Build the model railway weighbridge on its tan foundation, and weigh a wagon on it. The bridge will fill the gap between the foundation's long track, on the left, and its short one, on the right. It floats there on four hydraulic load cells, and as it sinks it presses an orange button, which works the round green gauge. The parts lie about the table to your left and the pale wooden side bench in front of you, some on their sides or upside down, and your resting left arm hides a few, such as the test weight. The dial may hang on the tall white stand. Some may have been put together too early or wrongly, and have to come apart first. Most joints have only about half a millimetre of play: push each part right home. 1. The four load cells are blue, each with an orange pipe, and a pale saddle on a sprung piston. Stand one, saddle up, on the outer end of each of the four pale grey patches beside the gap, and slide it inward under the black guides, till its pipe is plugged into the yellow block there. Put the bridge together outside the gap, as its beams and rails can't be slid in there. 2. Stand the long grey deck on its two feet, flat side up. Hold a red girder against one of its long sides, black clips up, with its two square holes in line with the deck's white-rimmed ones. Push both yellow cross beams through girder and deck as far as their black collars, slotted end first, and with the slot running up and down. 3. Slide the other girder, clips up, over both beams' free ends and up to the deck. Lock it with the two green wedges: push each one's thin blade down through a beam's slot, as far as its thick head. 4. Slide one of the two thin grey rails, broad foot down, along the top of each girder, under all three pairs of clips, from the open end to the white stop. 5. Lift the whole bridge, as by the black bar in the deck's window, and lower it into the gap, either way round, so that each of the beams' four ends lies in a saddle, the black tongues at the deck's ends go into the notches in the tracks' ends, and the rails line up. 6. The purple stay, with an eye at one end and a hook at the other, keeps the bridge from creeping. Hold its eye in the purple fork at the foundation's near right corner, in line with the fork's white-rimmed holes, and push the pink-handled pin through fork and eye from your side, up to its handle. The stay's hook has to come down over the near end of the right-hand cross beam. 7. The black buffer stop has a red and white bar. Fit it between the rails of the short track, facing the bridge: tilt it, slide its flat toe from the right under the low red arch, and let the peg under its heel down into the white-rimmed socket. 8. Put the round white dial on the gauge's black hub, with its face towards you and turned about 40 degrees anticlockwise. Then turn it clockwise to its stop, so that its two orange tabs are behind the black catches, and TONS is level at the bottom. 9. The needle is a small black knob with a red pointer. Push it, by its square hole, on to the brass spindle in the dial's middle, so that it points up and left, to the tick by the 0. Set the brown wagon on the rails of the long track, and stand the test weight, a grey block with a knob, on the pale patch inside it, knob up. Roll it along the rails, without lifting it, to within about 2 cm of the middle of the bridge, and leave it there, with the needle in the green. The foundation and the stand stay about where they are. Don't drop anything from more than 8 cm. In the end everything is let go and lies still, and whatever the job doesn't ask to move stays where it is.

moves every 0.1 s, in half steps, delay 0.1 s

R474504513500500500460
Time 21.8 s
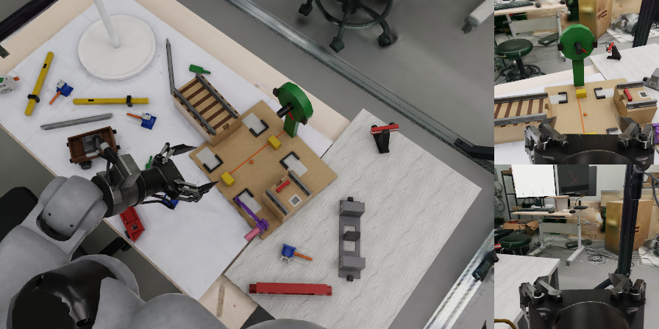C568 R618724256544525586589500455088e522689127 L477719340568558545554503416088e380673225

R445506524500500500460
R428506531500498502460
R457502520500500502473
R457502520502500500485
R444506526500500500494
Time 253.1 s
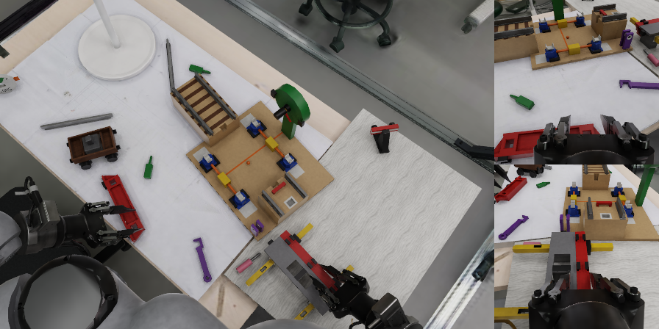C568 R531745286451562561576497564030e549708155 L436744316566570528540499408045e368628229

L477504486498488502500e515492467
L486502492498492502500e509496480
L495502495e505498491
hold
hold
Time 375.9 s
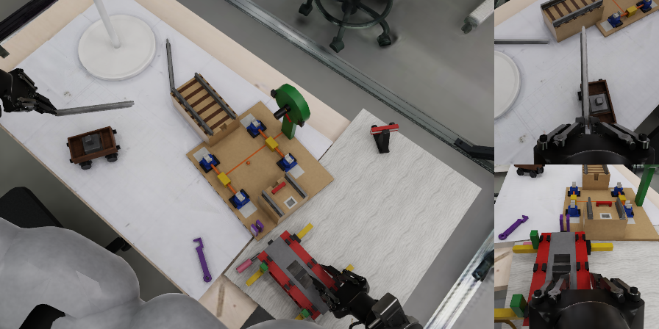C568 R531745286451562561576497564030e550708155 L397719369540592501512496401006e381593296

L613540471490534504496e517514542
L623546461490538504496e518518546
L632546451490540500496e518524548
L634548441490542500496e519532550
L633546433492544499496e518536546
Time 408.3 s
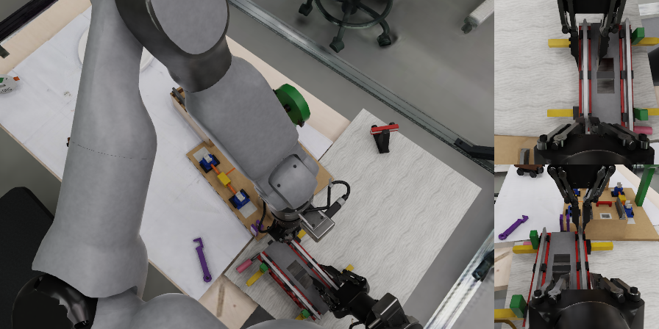C568 R531745285451562561576497564030e550708155 L523741301509599488425498433006e473587330

L502500500500500500507
L495502505
L494502503
L496502501
L496502501
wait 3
R500500500500500500514
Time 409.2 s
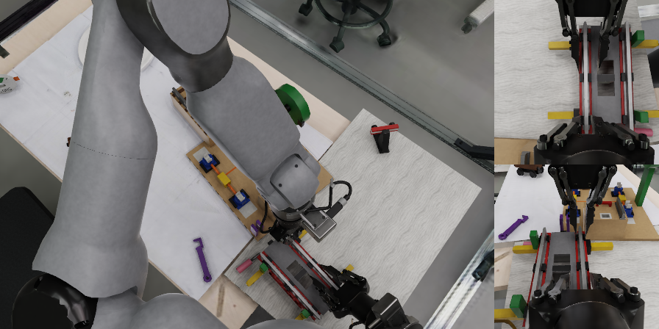C568 R531745286451562561576497564030e550708155 L523741301509599487425498434014e473587330

R500500500500500500514
R500500500500500500510
hold
hold
hold
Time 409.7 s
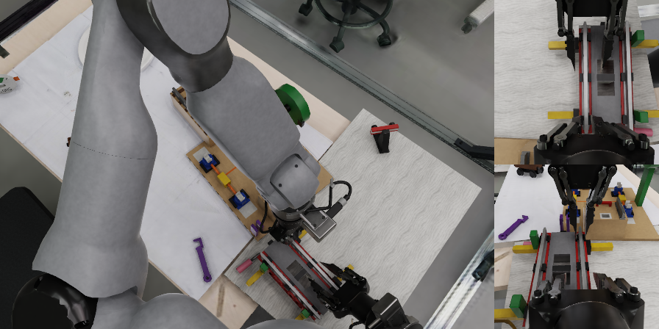C568 R531745286451562561576497564042e549707154 L523741301509599487425498434014e473587330

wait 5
R507480491
R515460483
R533458470502514500485
R546464462504524501485
R533478466504518501490
R535480470504520501500
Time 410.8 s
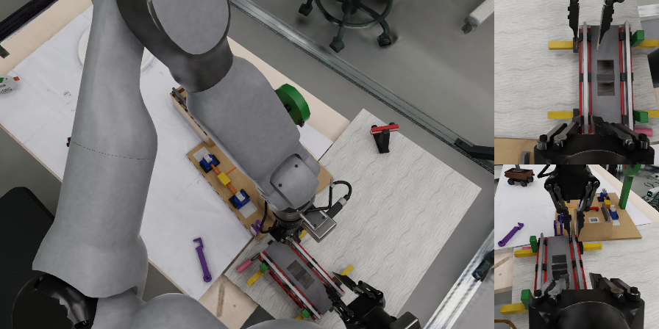C568 R538737280456560567583497556028e546704147 L523741301509599487425498434014e473587330

R539478467505522503500
R535480468504520501500
R521488482502512502500
R514490485502510502500
R520488484502512502500
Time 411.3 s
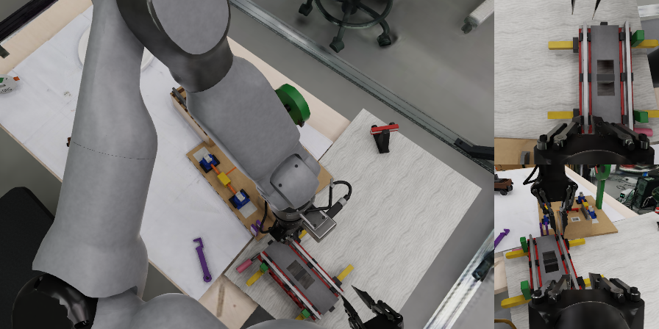C568 R545733274466557575590497543027e536699138 L523741301509599487425498434014e473587330

R517488483502510502500
R516492487502508500500
R512494490500508500500
R510492490500506500500
R510492490502506502500e473500498
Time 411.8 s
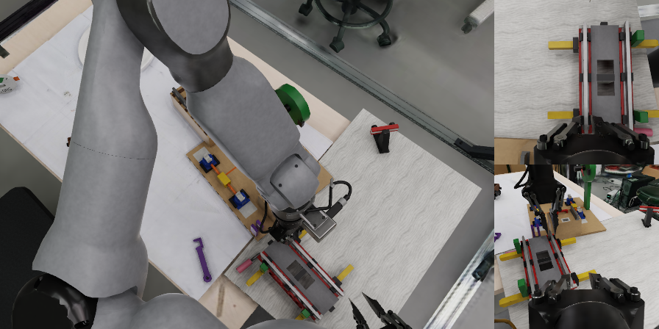C568 R549731270472556578594497535027e529697135 L523741301509599487425498434014e473587330

R511494492502506502500e472500501
R509496492500506500500
R505496495
hold
hold
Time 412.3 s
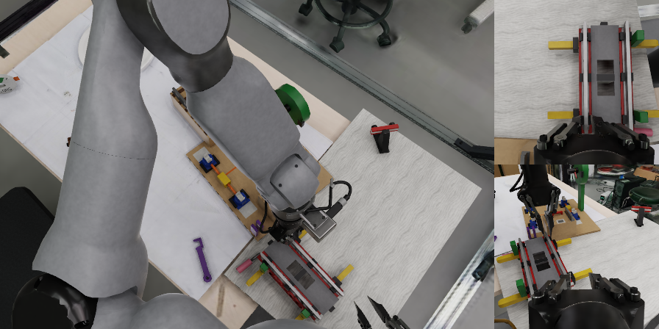C568 R551730269475555580595497532027e525697134 L523741301509599487425498434014e473587330

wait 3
L496468503502504500500
L493434505502508500500
L502450500504522497510
L507482491506534497510
L503500481506538501507
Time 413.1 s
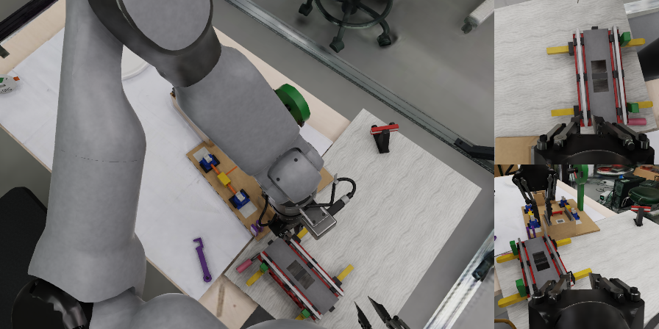C568 R551730269475555580595497531027e525697134 L522733301508599488418500442020e470580326

L505500481508538499500
L507500481506538499500e511506502
L506500479506538499500e505512507
L510502478506536497500
L504502477506536499500
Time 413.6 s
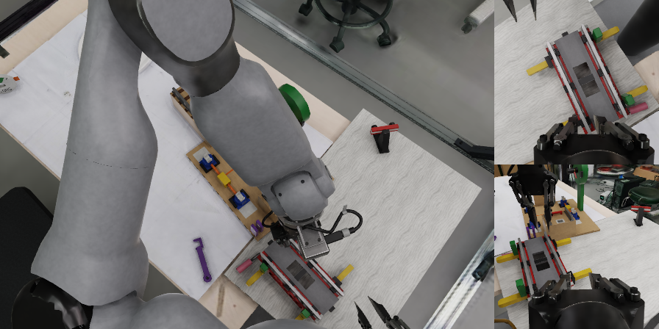C568 R551730269475555580595497531027e525697134 L523734297505600493404503474024e475580324

L502502477504538501500
L505500479506538501500e507514507
L507500481506538499500e501520516
L507502472502538498500
L506502475504538499500
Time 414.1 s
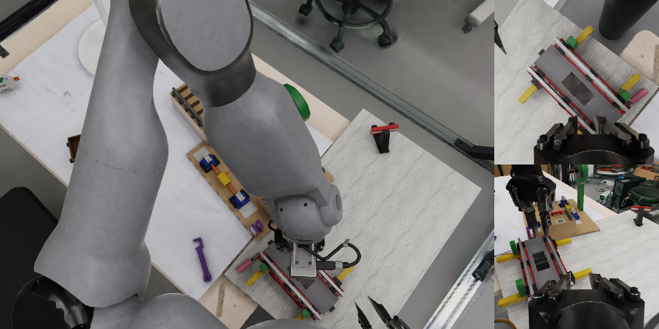C568 R551730269475555580595497531027e525697134 L524735292503600498400503508024e480582323

L505502479506538501500e513514504
L505500479506538499500e505522515
L506502475504536497500
L504502475506538499500
L503502479506538501500e513516506
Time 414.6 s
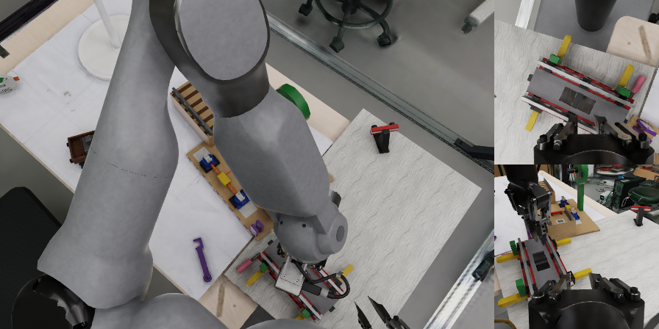C568 R551730269475555580595497531027e525697134 L525736287504600503409502542024e485584323

L502500486502522500500e489530528
L503500481500518500500
L503500483504524499500
L504500485504524499500e501522516
L504500485502524500500e491532528
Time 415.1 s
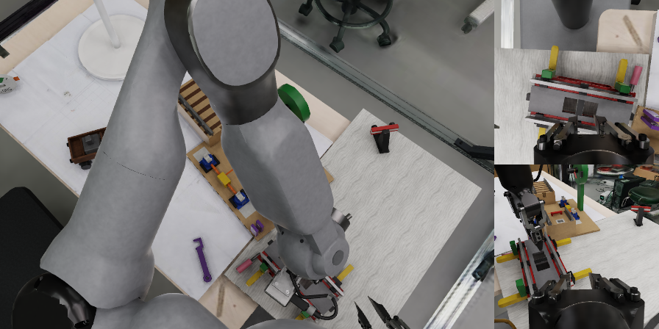C568 R551730269475555580595497531027e525697134 L525736284504600507421499562024e487586323

L505502479500524500500
L503502481502526500500
L500500490502516500500e500516510
L501498496e491516516
L501498494
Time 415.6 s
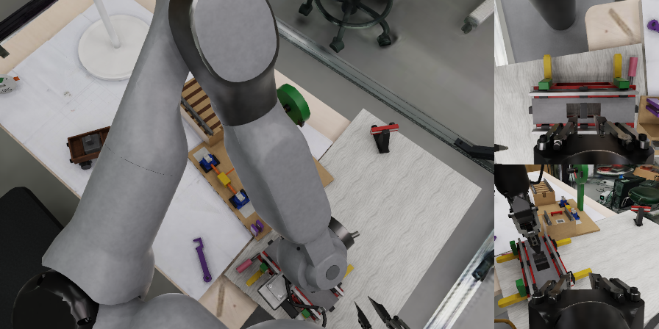C568 R551730269475555580595497531027e525697134 L525736281505600508433497575024e488591326

L501498496
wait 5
L502518502
L503532504
L498532502e500550526
L499526504e489554532
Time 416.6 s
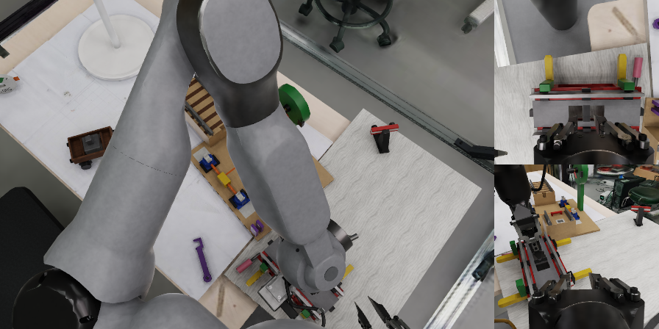C568 R551730269475555580595497531027e525697134 L526740281506599508434498575024e489595328

L502524498
L504520499
L502512502e491534518
L500512502e486538523
L501512496
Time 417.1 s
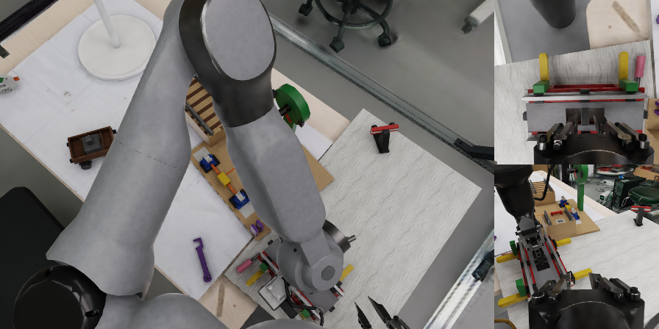C568 R551730269475555580595497531027e525697134 L526745282506599508434498575024e487604333

L502512498
L502512502e492528514
L500514502e489534516
L500508498
hold
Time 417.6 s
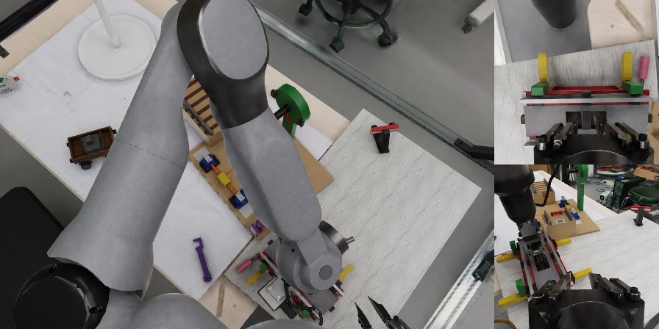C568 R551730269475555580595497531027e525697134 L526747281506600508434498575024e485611336

L502500502500500500477
L500500502500500500476
L500500502500500500487
L502500500500500500489
L500500500500500500489
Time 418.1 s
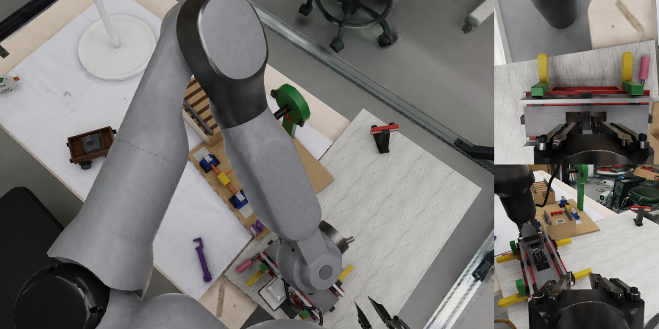C568 R551730269475555580595497531027e525697134 L526747281506600508434498575012e484610336

L500500500500500500489
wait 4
L500472500
L500442500
L498416502
L490408504
L469406511
L452404518502504498490
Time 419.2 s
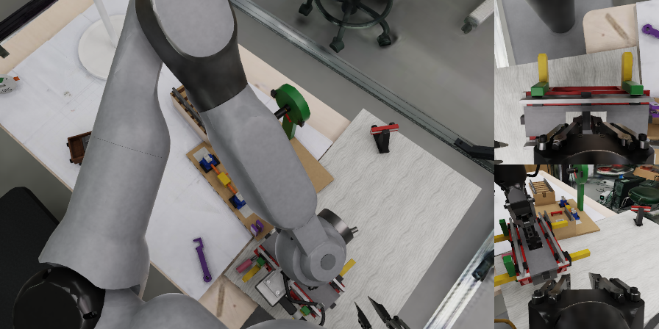C568 R551730269475555580595497531027e525697134 L523731282505600507433498574012e474600336

L449434535
L455464546
L452480553500500498490
L469488532
L478494536
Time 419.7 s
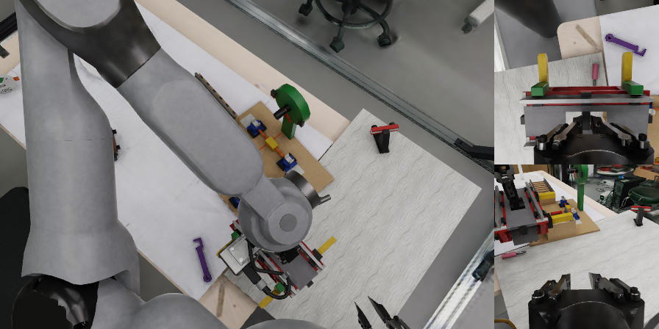C568 R551730269475555580595497531027e525697134 L511719292506600507435498576012e447592337

L475498555
L471498568500500500490
L483498543
L488500547e456500489
L486500561e447504487
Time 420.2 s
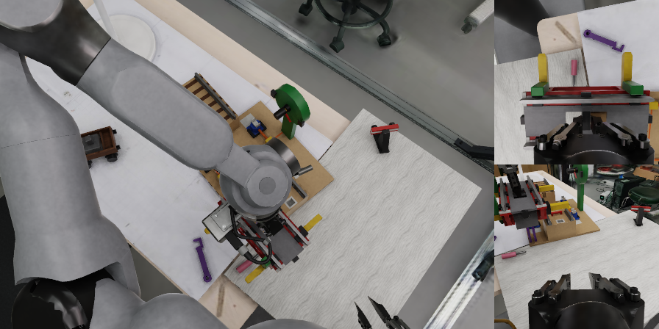C568 R551730269475555580595497531027e525697134 L505719303506600507436499577012e431594336

L483500576
L490500548500500498490
L494502548
L492504560
L491504577
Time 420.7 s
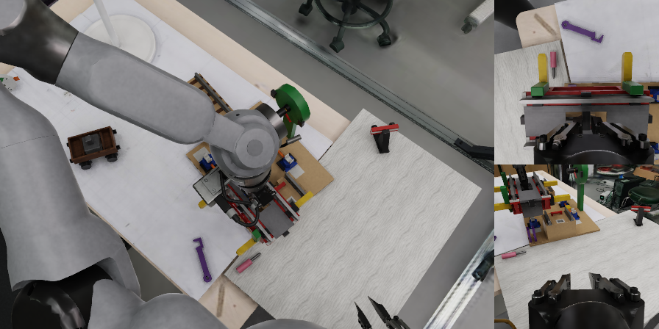C568 R551730269475555580595497531027e525697134 L502720318506600506438499578012e421597334

L494502550e488494492
L496506549e497488492
L494510562
L491512579
L496508547
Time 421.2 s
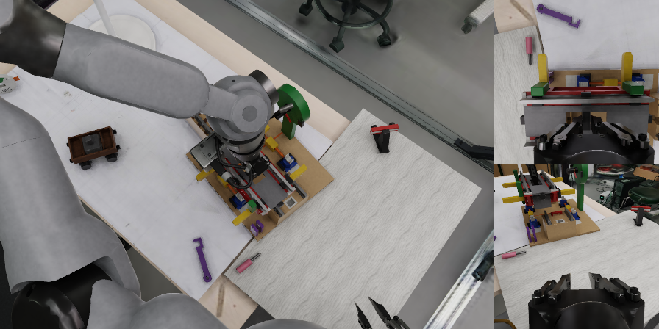C568 R551730269475555580595497531027e525697134 L500722333506600506437499578012e417598333

L496514547500500500490e514484500
L497522555e525480502
L492522572
L496514547
L498524523e529484503
